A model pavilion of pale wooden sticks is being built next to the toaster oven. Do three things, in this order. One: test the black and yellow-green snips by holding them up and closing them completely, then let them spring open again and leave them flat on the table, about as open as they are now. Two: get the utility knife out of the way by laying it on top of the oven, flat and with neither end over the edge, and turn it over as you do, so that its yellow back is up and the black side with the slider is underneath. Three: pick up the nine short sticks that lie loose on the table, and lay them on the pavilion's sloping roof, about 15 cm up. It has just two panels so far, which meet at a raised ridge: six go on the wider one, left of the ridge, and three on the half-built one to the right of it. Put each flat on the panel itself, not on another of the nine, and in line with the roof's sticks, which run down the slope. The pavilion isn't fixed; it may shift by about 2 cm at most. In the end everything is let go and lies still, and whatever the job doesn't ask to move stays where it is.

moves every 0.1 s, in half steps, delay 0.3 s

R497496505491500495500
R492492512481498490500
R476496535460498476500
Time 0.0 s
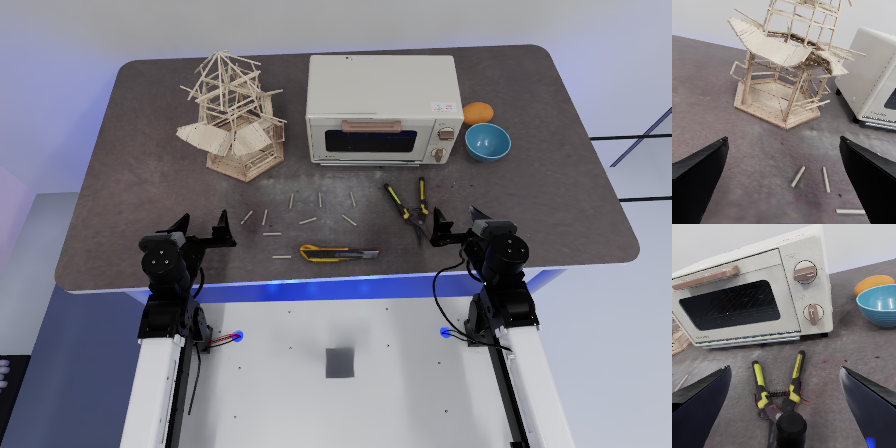C562 R564678357473522594594529520088 L428683353512519598597476493088

R464508555441496465500
R456526572422492455500
R452542575408488451500
R460560556408484456500
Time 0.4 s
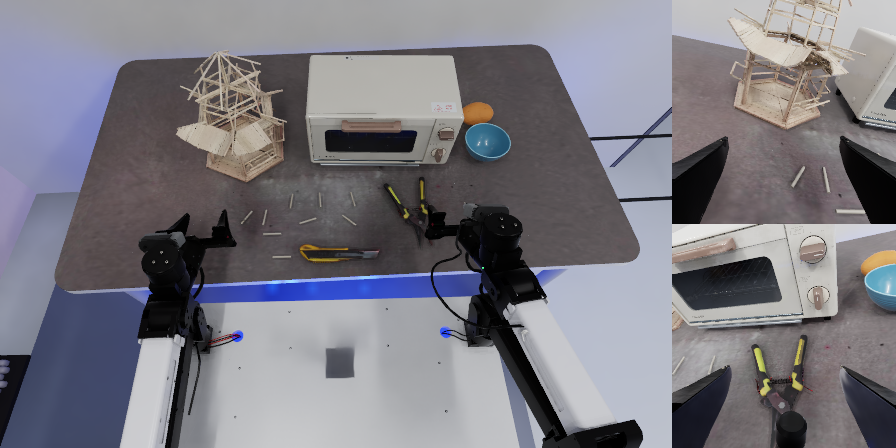C562 R560679361473545585596524518088 L428683353512519598597476493088

R472572533412484461500
R489560506436486472500
R498544491456490484500
R504520489478494492500
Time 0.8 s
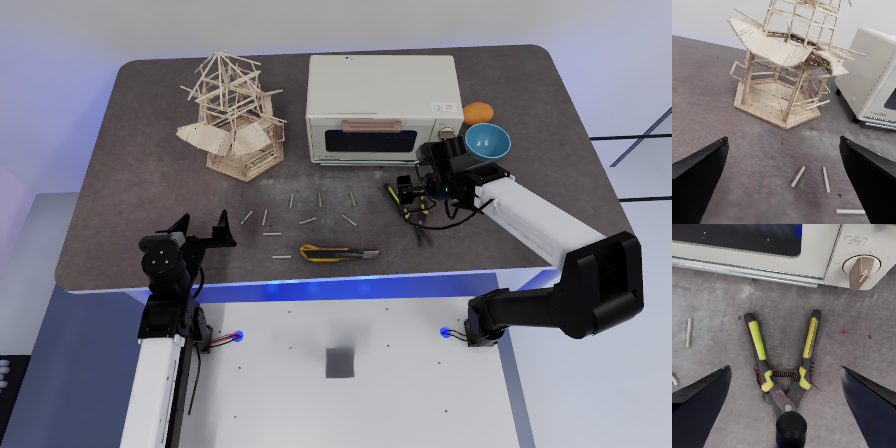C562 R549687376486588545598506518088 L428683353512519598597476493088

R503510495490498498500
R503502497
R503502497
R503502497
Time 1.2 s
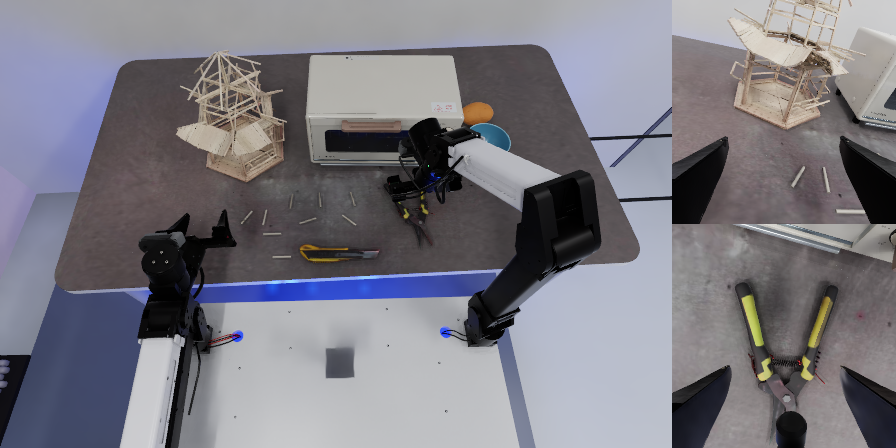C562 R548694377494597521597501523088 L428683353512519598597476493088

R502504499
hold
hold
hold
hold
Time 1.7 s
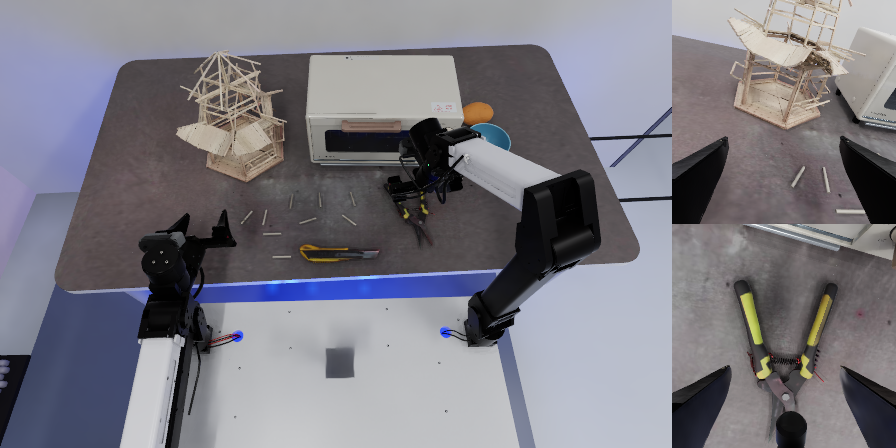C562 R548695376494598520597501523088 L428683353512519598597476493088

R500508503
R499516506
R498536510
R496552511
R498560507
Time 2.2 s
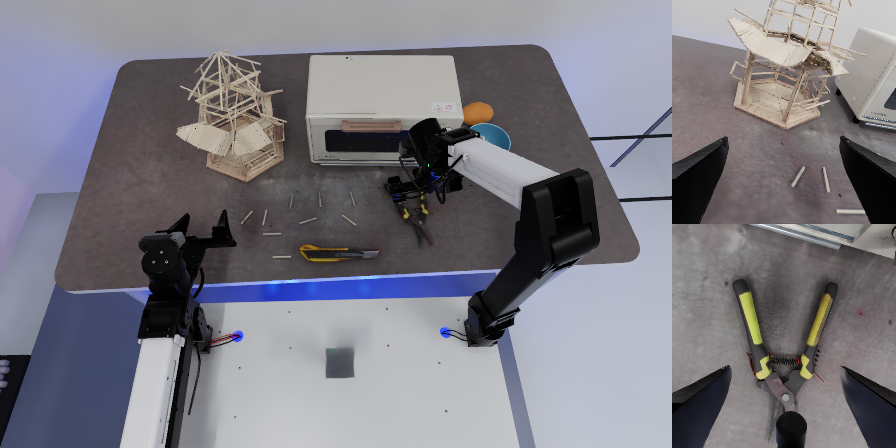C562 R548695377494598520597501523088 L428683353512519598597476493088

R498558507
R499544506
R497530505
R498512504
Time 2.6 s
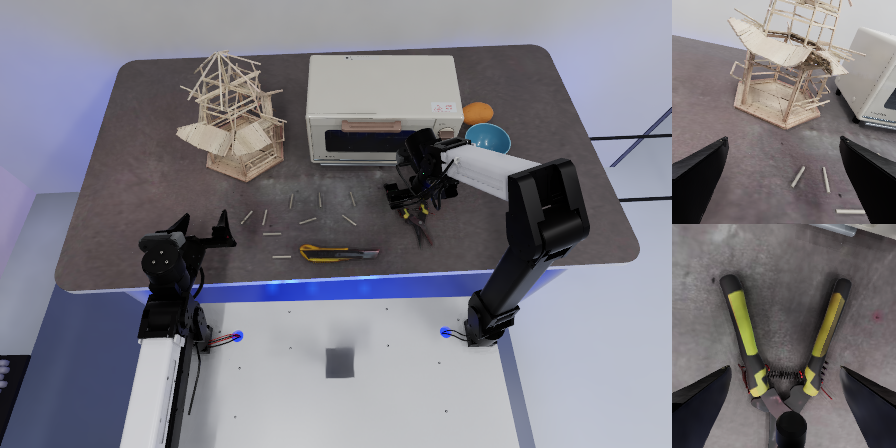C562 R548705377495598519597501523088 L428683353512519598597476493088

R498504501
hold
hold
R498502501502500499460
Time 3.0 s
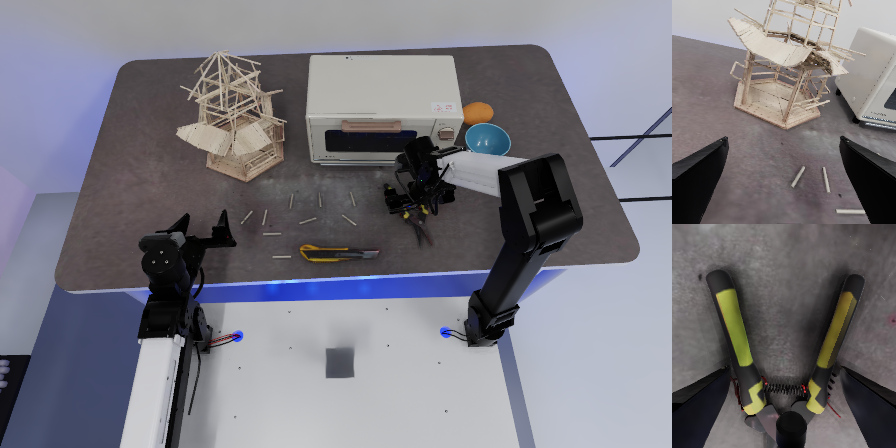C562 R548710378494598520597501523088 L428683353512519598597476493088

R500502500502500499460
R500502500502500499460
R497500500500500500478
R496500498498498501488
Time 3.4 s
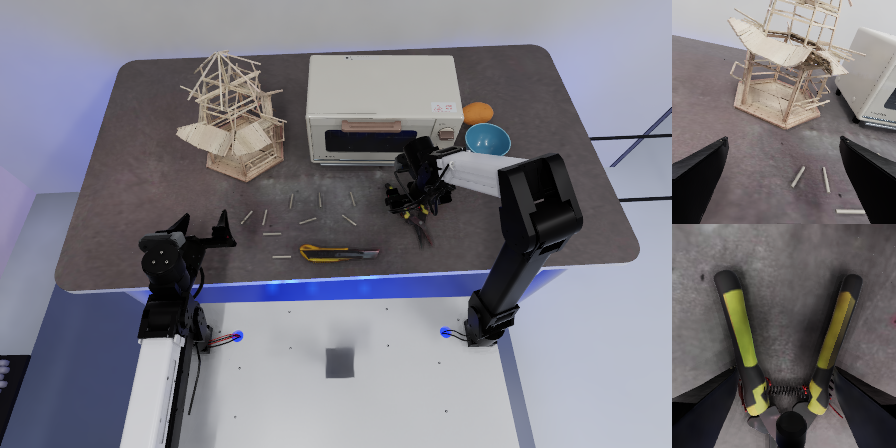C562 R548710378494598520597501523067 L428683353512519598597476493088

R496500498498498501488
R496500498498498501488
R496488498
R496476498
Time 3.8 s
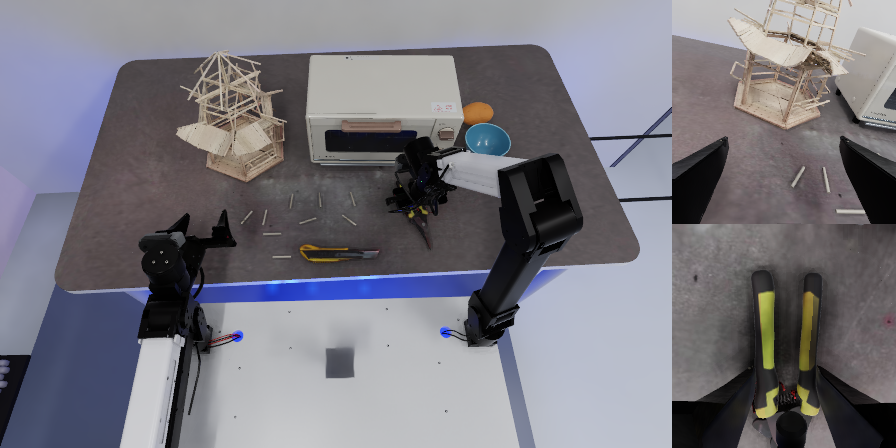C562 R549710378496598521597499523049 L428683353512519598597476493088

R501444502
R505412509
R506396511506502498490
R509400505
R510428500
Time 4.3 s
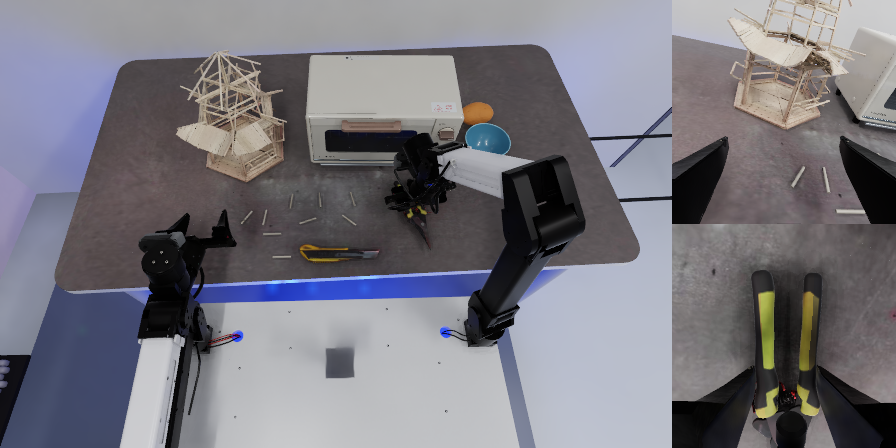C562 R547705377493598517597502524049 L428683353512519598597476493088

R510450500
R510474502
R508482507
R506488508506502498490
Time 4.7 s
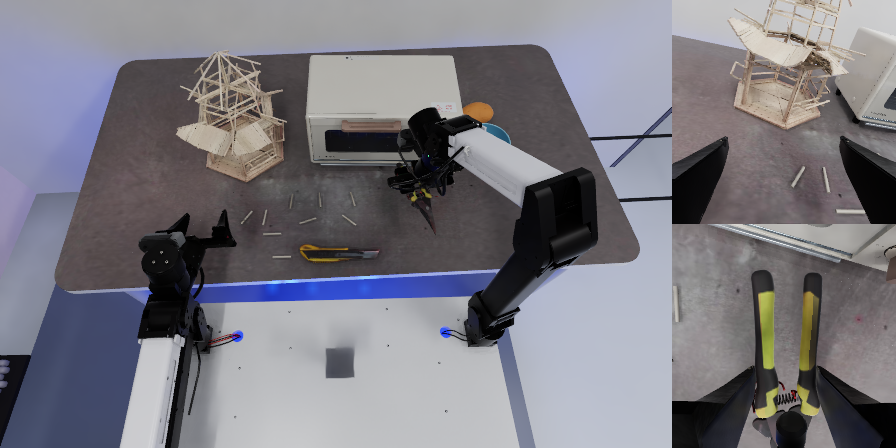C562 R547689378493598518597503524049 L428683353512519598597476493088

R508488509506502498490
R506488511506502498490
R506488511506502498490
R506492508506502498490
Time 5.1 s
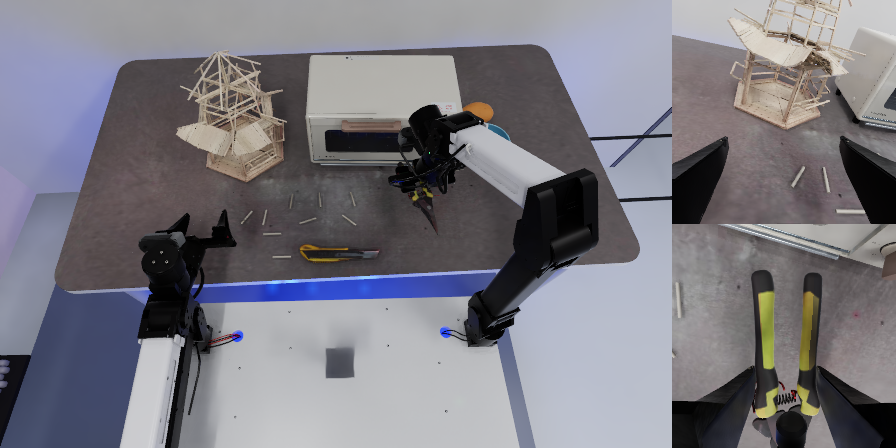C562 R547688377493598517597502524049 L428683353512519598597476493088

R507496505
R503498503
hold
hold
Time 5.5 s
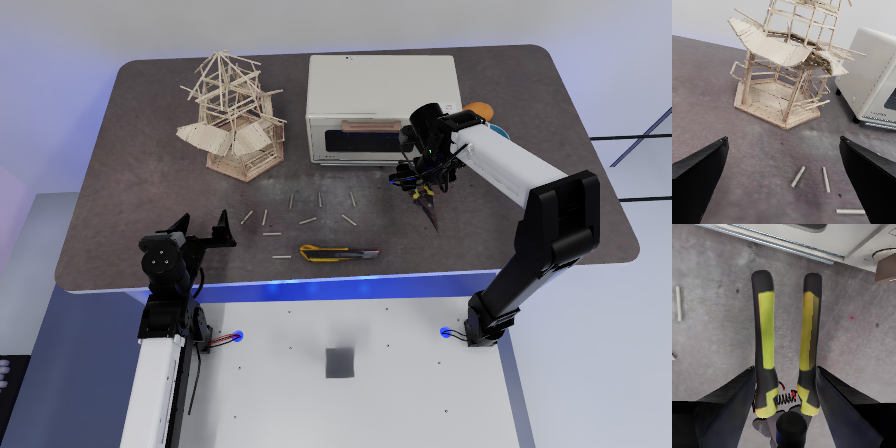C562 R548687378494598519597502524049 L428683353512519598597476493088

hold
R500508500
R500514500
R498534501
R498552501
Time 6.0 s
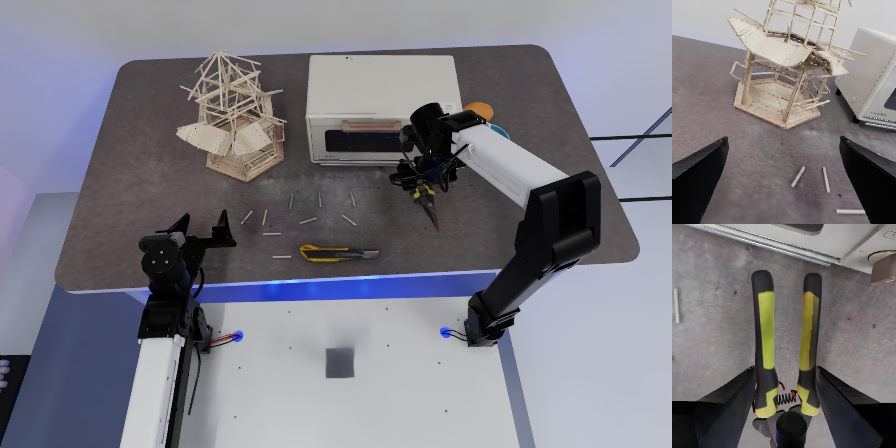C562 R548687378494598520597501523049 L428683353512519598597476493088

R498570501
R498578504
R498572507
R498564507
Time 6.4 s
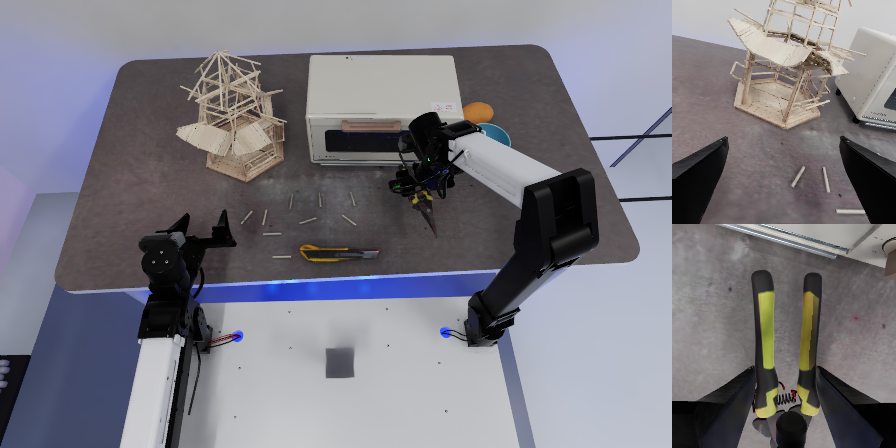C562 R548694377494598520597501523049 L428683353512519598597476493088

R499544506
R498530504
R500514503500500500540
R501508502500500500540
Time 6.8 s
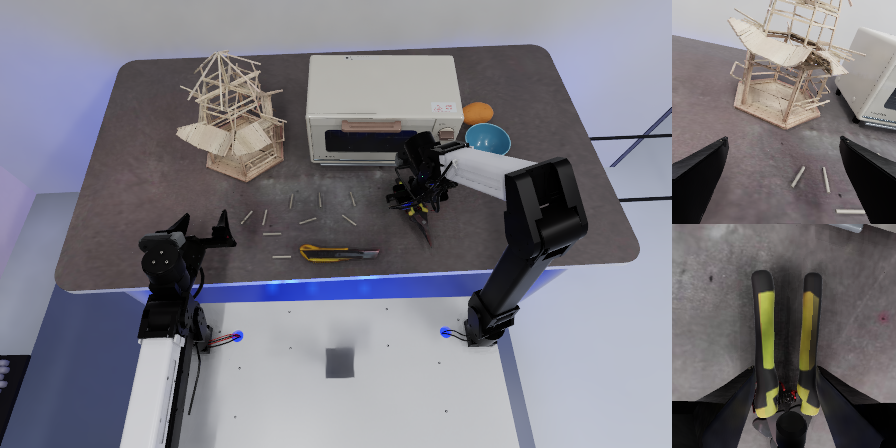C562 R548707377494598520597501523049 L428683353512519598597476493088

R502506499499500498530
R505506496497500497510
R506506495
R506506495
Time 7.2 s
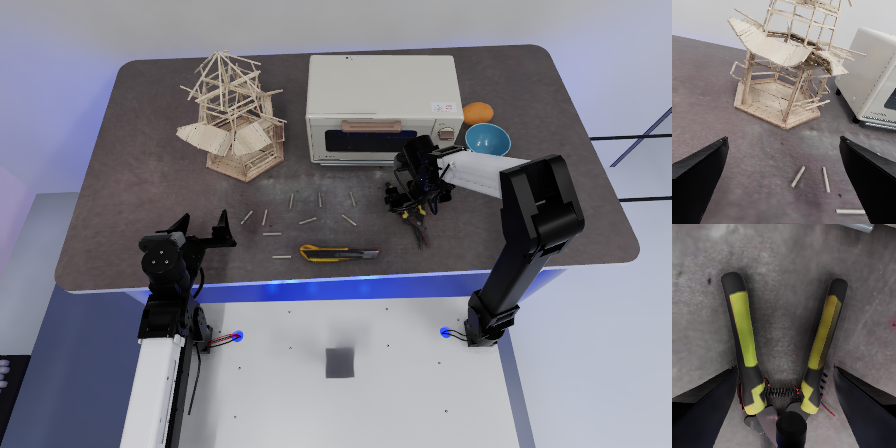C562 R547709378493597521597502524081 L428683353512519598597476493088

R505506493
R505500493 L509496498493504508500
R506492495 L519490498489506514500
R505470496498502501500 L552490491473518537500
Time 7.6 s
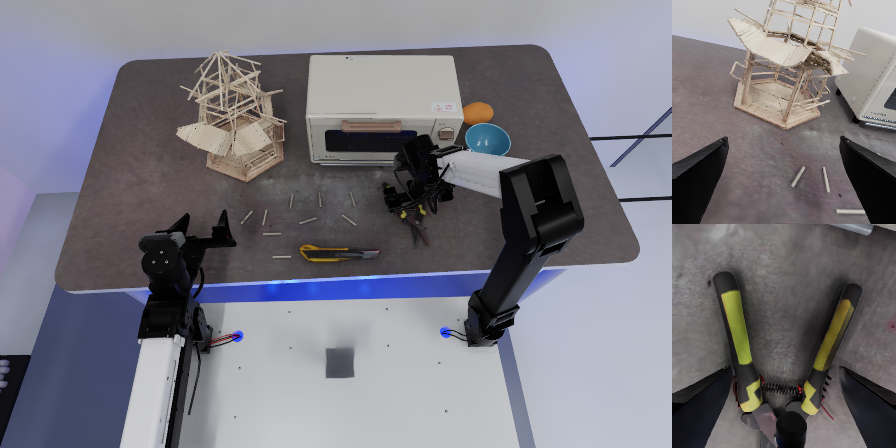C562 R547709379493597521597501524087 L428683353512519598597476493088

R503450497 L580488487464528555500
R496430498502504522500 L607500483454546571500
R489422493502506537500 L622510479448558578500
R476418483499508560500 L634514478445574575478
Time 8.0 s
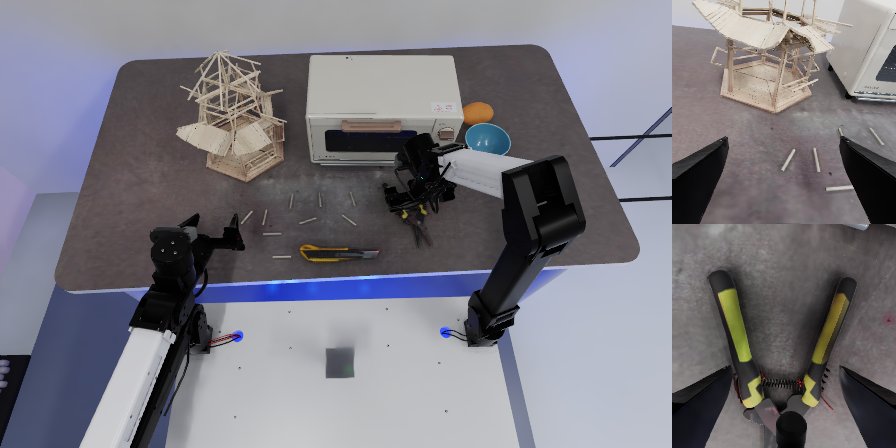C562 R548706378494598520597501523087 L437683352519534592598488484088

R464416478498508574500 L639518475446586570478
R451426465494508585500 L642524472444596555487
R441434455492506589500 L644528468444604545500
R438448455491504582500 L623534470450598530500
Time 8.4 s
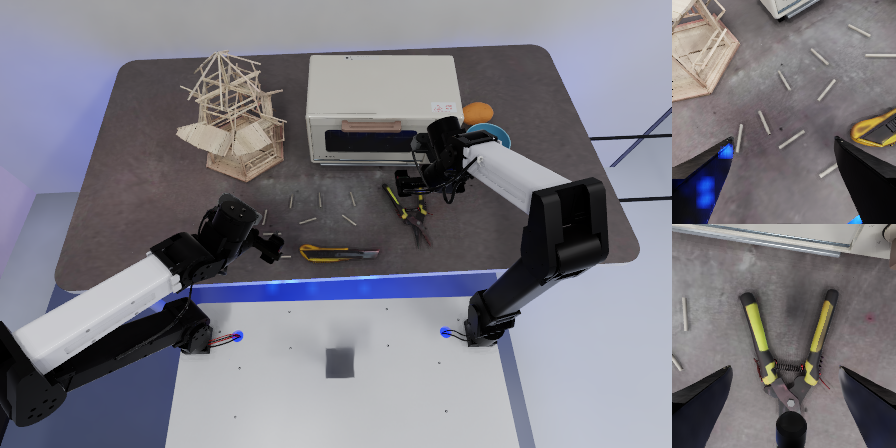C562 R548691377472593523596524518087 L460685348525574563580521443073

R441454463492502573500 L603538471455590518500
R458462477494500553500 L560534479468564508500
R473466489498498535500 L530528486478542502500
R483476495501498520500 L512512493490522500500
